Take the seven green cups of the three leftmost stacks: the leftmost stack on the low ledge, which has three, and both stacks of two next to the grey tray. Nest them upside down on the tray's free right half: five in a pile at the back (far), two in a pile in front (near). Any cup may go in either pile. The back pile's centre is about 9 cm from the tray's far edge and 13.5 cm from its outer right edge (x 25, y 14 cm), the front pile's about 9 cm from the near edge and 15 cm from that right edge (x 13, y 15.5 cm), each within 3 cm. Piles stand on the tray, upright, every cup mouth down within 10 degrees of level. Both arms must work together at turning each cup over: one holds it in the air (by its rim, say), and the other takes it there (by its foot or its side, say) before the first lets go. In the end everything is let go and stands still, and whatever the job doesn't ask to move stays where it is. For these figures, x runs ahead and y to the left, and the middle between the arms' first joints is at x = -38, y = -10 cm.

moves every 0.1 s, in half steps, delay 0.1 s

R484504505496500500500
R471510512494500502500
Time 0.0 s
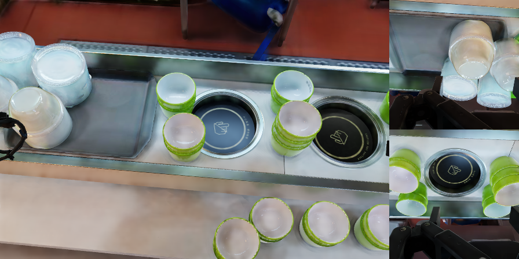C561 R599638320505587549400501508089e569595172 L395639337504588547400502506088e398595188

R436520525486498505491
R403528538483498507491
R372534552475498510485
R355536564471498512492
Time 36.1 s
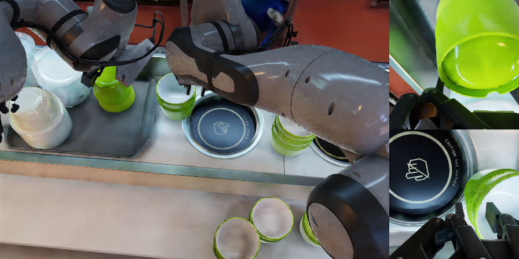C561 R498687386487599499401487505036e556589282 L430685401464591520453501412082e412578285

R495514510 L501512514
R495510510504500502464 L501508514502500504514
R495510508504500502464 L501508514502500504506
R495510508504502502468 L503508514502500504506
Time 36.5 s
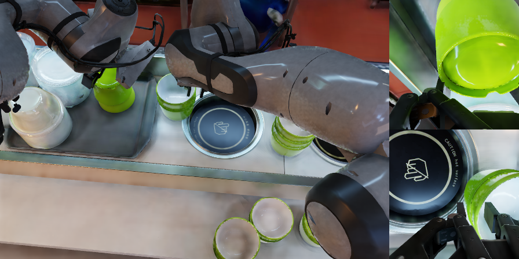C561 R498688386487599499401487505022e556589282 L430686401463591521453501412085e412579286

R494512506502502502478 L505506512
R496510504502502500487 L505504510
R498508502 L505502508
R498510498 L501500508
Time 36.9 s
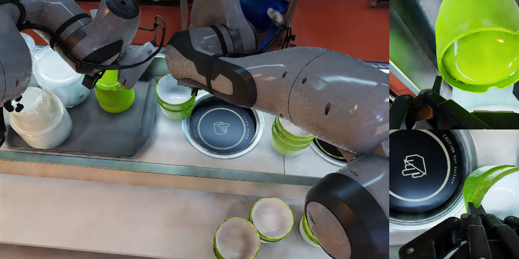C561 R497688387486599501401486505004e556589282 L430687402462590521453501412088e412579287

R498510498 L498500504
R498510498
R498508498
R500508498
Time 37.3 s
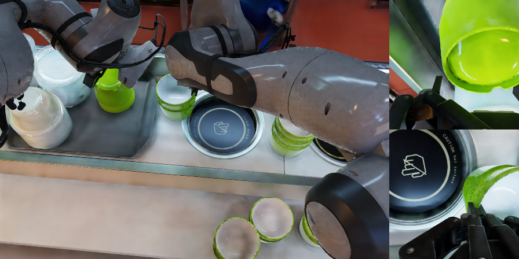C561 R497688387486599501401486505004e556589282 L430687403462590522453501412088e413580288

R500508498
R500478498 L498466496
R500450498 L498434498
R500410498 L496396496
R500370498 L493370493498502498500
R499346488499500514496 L512372471498508476500
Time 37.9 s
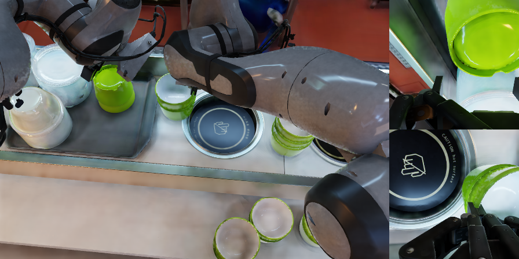C561 R496684388486599501401486505004e556588281 L430677405460589523454502411088e412578285

R500336480500500526496 L528384452498512454500
R497360460500500550496 L541404431501516436500
R498386446499496566496 L544420422506518425500
R501404436500496576496 L543428412510520419500
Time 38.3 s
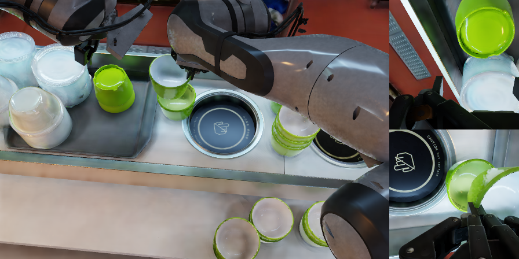C561 R494667386469595502405469507004e560584276 L437660401486596524452515413088e409573274

R503412434504498580496 L543432408512518419500
R498408430509498582496 L543430408514518419500
R494404428511498581496 L543428410516516418500
R492400428512500579496 L545426412518516418500
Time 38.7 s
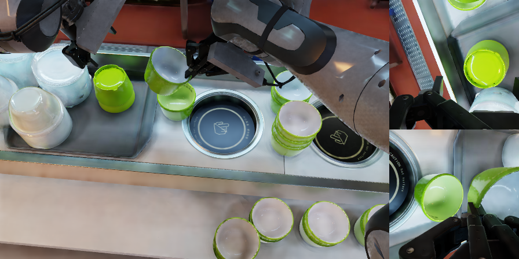C561 R493659379433574501426433507004e567578268 L446649391530592526457537418088e405569259

R492396430514500579496 L547426416518516418500
R490392429513498581496 L549426416518514418500
R490386429513498583496 L549426414516516418500
R491384433515498585496 L551428414516514418500
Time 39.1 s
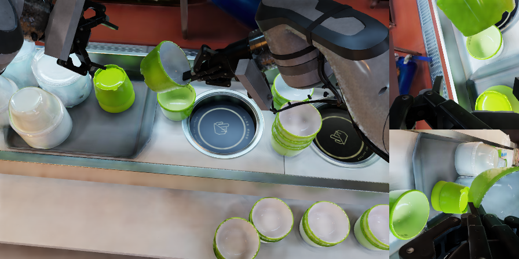C561 R491651371410544504457410507004e571574262 L455638382567569527472557423088e401568248

R491384437515500585496 L553428415516514418500
R494390444516502579496 L570446426515510431500
R498396452516502575496 L585464437514508445500
R501410464517502561496 L581484453511504465500
